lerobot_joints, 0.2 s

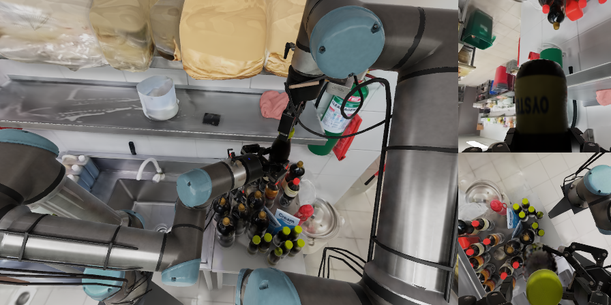R joints 87 -102 61 -50 -90 -67, 321 -192 1295, 0 0 -100, -90 44 0, 70. L joints 4 -103 122 -177 -54 -14, 321 -188 1184, 63 -71 -31, 74 67 0, 61. Camera -95 -60 1669, 65 3 -76, 9 -100 3
{"right_j1.pos": 86.8, "right_j2.pos": -101.6, "right_j3.pos": 61.2, "right_j4.pos": -49.7, "right_j5.pos": -90.2, "right_j6.pos": -67.2, "right_grip.pos": 80, "left_j1.pos": 3.8, "left_j2.pos": -103.3, "left_j3.pos": 122.5, "left_j4.pos": -176.5, "left_j5.pos": -54.0, "left_j6.pos": -13.9, "left_grip.pos": 70}

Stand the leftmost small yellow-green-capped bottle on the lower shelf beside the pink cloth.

{"right_j1.pos": 87.0, "right_j2.pos": -98.4, "right_j3.pos": 52.5, "right_j4.pos": -44.2, "right_j5.pos": -90.2, "right_j6.pos": -67.1, "right_grip.pos": 80, "left_j1.pos": 3.8, "left_j2.pos": -103.3, "left_j3.pos": 122.5, "left_j4.pos": -176.5, "left_j5.pos": -54.0, "left_j6.pos": -13.9, "left_grip.pos": 24}
